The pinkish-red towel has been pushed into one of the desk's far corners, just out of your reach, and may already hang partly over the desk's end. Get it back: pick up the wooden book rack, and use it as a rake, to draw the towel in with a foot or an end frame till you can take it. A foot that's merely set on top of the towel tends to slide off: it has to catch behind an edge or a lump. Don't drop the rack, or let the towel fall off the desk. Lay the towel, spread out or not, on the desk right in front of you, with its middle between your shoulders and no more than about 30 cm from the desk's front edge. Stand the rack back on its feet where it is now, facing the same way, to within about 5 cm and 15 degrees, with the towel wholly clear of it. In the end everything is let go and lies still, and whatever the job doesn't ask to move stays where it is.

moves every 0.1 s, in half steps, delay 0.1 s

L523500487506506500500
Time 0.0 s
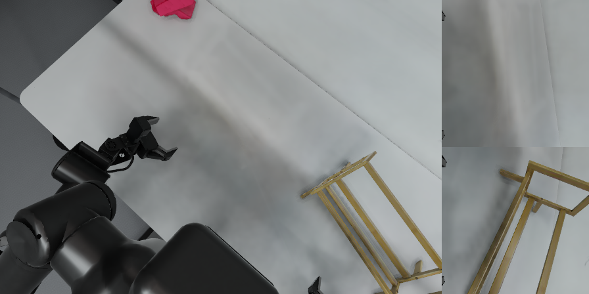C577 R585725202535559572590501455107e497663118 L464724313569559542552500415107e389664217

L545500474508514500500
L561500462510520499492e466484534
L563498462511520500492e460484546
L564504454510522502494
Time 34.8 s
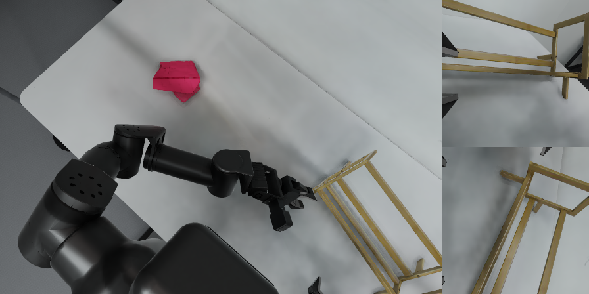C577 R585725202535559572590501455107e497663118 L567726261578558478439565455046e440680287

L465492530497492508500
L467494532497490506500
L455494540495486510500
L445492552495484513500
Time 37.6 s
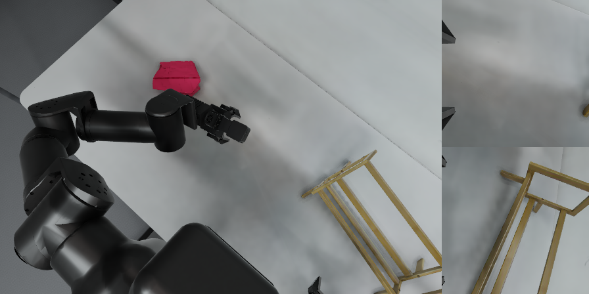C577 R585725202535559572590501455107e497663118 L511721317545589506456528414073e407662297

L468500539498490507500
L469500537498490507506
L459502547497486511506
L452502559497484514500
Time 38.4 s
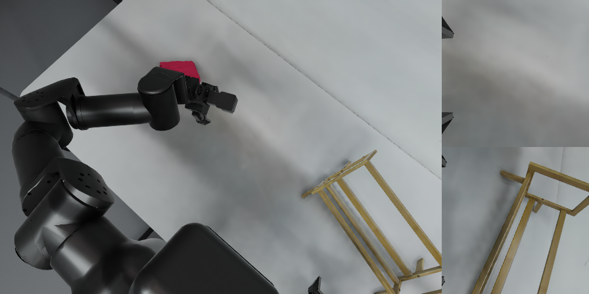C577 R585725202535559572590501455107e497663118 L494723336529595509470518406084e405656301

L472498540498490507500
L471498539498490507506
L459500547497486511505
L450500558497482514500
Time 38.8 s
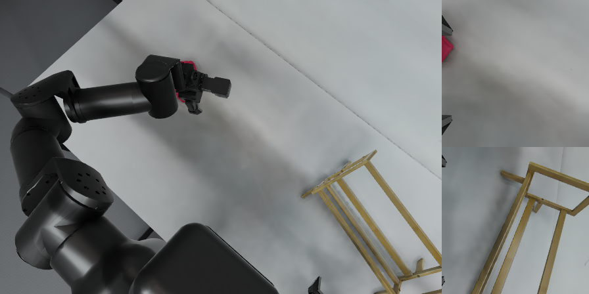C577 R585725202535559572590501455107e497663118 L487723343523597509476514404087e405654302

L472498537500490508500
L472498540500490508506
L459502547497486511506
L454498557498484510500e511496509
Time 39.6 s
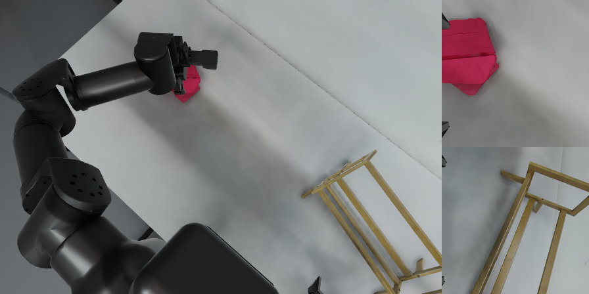C577 R585725202535559572590501455107e497663118 L472724360507599508492509401097e408651306

L485500519498494504500
L488500517498496504500
L491500514
L495500513499498501500
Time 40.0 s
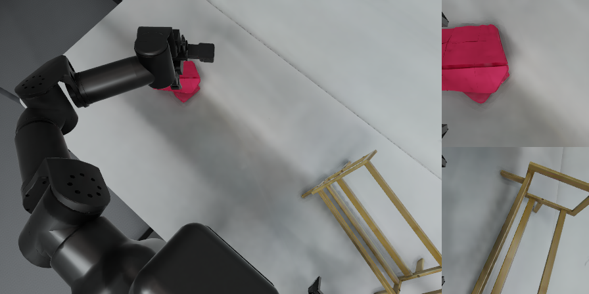C577 R585725202535559572590501455107e497663118 L469724364504600507495508400099e410651307

L495500510
L495498510501498501500
L494500508500498503500
L494500508
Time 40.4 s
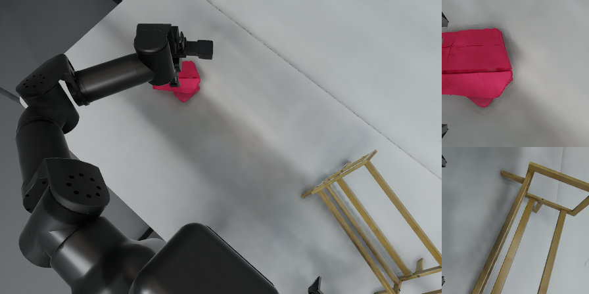C577 R585725202535559572590501455107e497663118 L467724366502600507497507400099e410650308

L498500504
hold
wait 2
L501522501
L500542503
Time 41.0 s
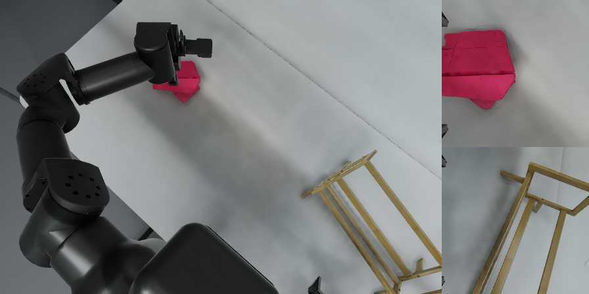C577 R585725202535559572590501455107e497663118 L467724367501600507497507400099e411651308

L496564498
L496572498
L496566496
L497556497
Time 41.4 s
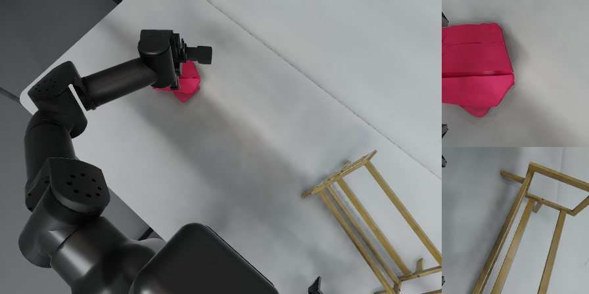C577 R585725202535559572590501455107e497663118 L466736368502600508497508400099e414655306

L499548499
L499540499
L500532497
L500520497
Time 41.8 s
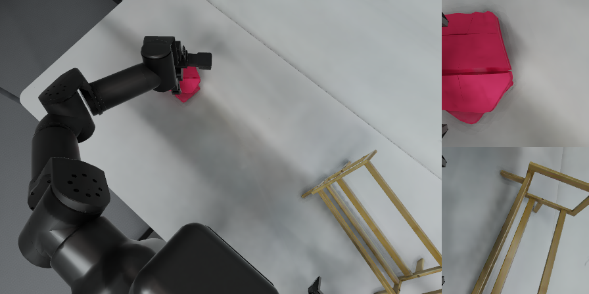C577 R585725202535559572590501455107e497663118 L466745368502600507497507400099e417659305

L501516499
L500516500
L500516500
L501514501
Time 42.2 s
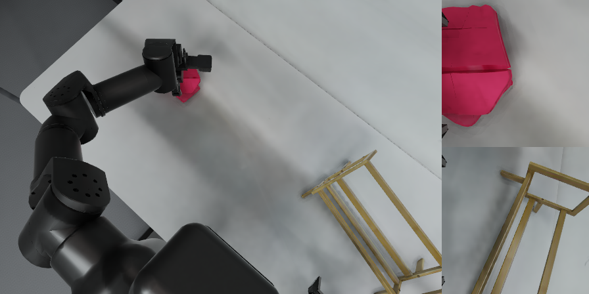C577 R585725202535559572590501455107e497663118 L465748368501600507497507400099e418660304

L503514500
L503512500
L503512500
L501508501
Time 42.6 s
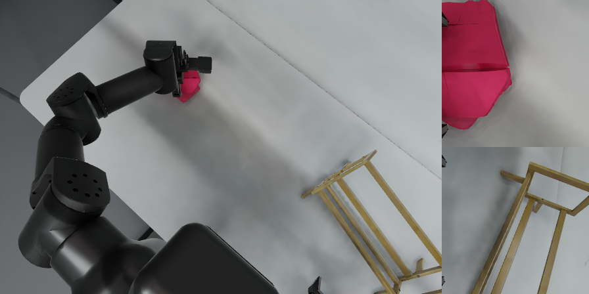C577 R585725202535559572590501455107e497663118 L465751368501600507497507400099e419661304

L501504501500498500460
L501500501500498500460
L503500500500500500460
L503504494497500500460
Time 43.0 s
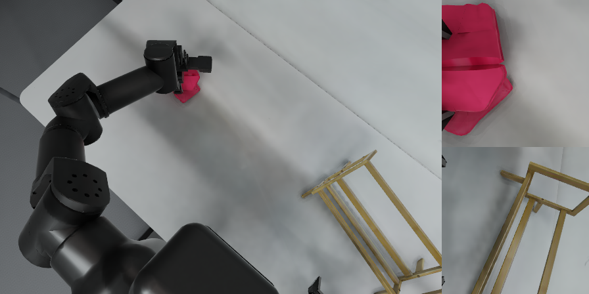C577 R585725202535559572590501455107e497663118 L466751369501600508498508400067e420661304

L502506493497500500460
L502506490497500500460
L502508487497500500460
L502510487497500500460
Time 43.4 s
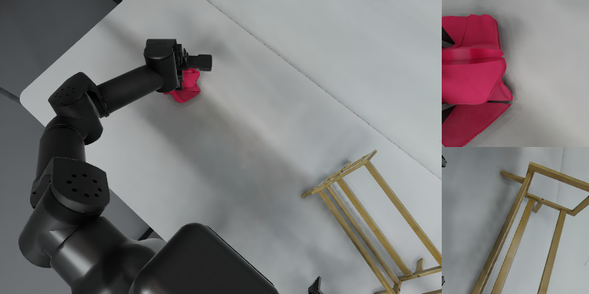C577 R585725202535559572590501455107e497663118 L466750370501600508498508400054e420661304

L500510486497500500460
L502508487497500500460
L500508489497500500460
L500508489
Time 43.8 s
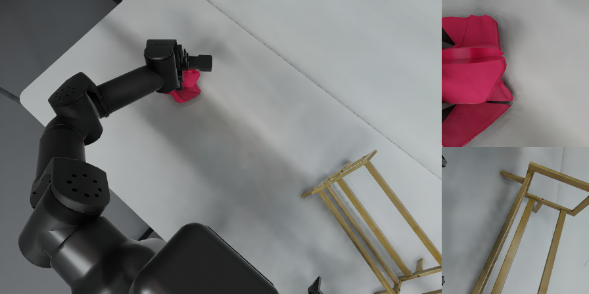C577 R585725202535559572590501455107e497663118 L466750370501600509498509400053e420661304

L500508489
L500508489
L500508489
L500508489
L500508489
L500508489
L500508489
L500508489
L500508489
L500508489
L500508489
L500506489
L502486487
L502464484
L505434479497502500460
L509416469497504500460
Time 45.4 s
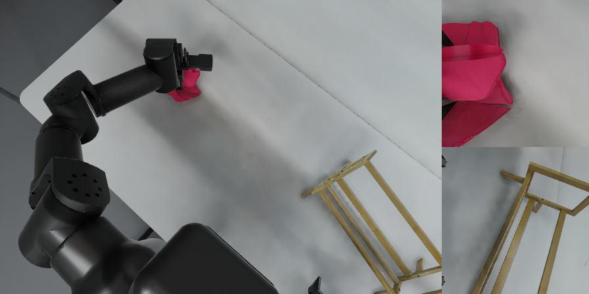C577 R585725202535559572590501455107e497663118 L466745368501600507498507400043e417659305

L520420448501512499460
L526430434501518499460
L526464426499518499460
L525486433501516499490
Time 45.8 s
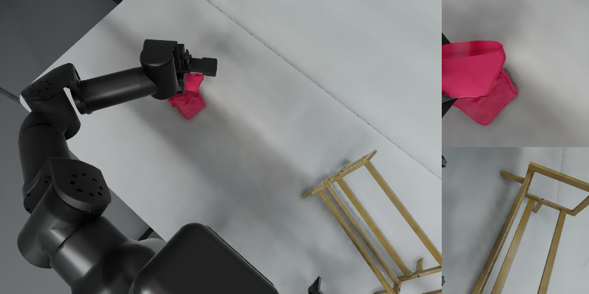C577 R585725202535559572590501455107e497663118 L471731356503600505490505401040e410654305

L522496433500516500490
L513496458500512500490
L513498458500512500490
L519498447501514499490
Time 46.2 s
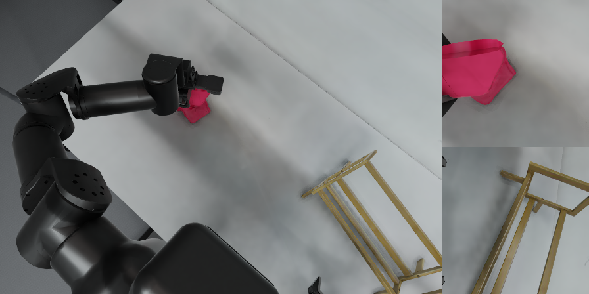C577 R585725202535559572590501455107e497663118 L475730344504600504480505402040e407654304

L526500431499516499490
L517500457500510500490
L517500457499512499490
L523498445500514497490
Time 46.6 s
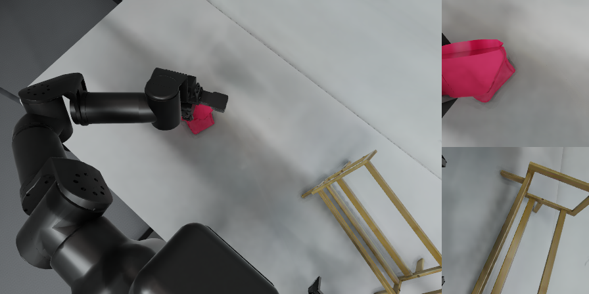C577 R585725202535559572590501455107e497663118 L479730332505600502471504404040e407655303

L526498434500516497490
L518500455500512500490
L518498455500512500490
L526496446500514497490e509520492
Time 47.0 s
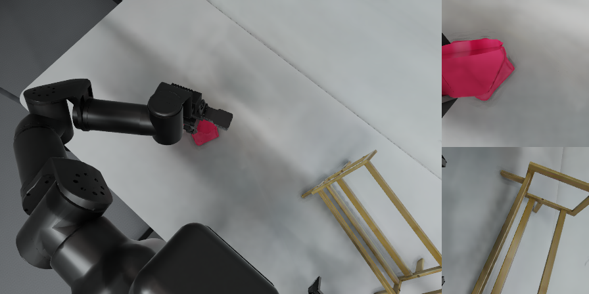C577 R585725202535559572590501455107e497663118 L483731321505600501461503408040e407657302

L532498432499516496490e512524489
L517502451499510499490
L518500452499512499490
L526496448500514497490
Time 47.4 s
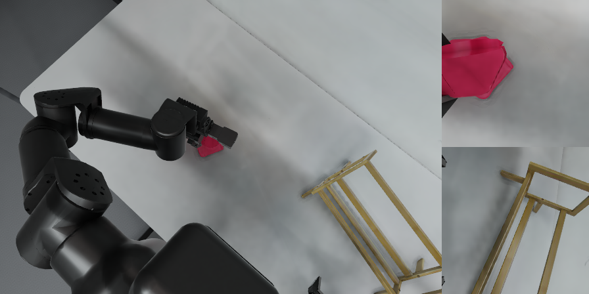C577 R585725202535559572590501455107e497663118 L487731310507600499453503412040e409660301

L530496433499516499490
L521496455500510497490
L522496457500512497490e516518491
L524498447500514497490
